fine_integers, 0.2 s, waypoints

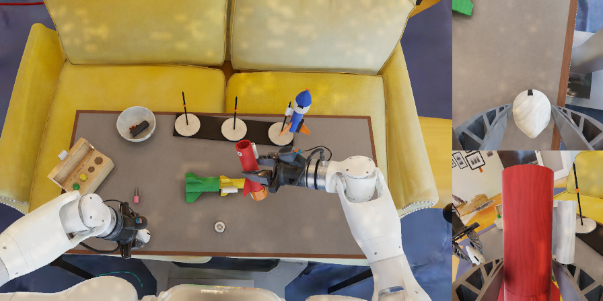R 409 -57 398, 20 92 -35, 88 -32 -36, 42. L 244 238 262, 7 -34 -94, -98 -17 -1, 39. Camera -14 3 1459, 41 0 -91, 5 -100 2
40907,-5728,39844,-18064,-9521,-9089,4181,24407,23766,26210,22189,-18649,4054,3877

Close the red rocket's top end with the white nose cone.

41856,-4680,39344,-18059,-11156,-9915,0,25406,23816,29210,22176,-18644,4046,0
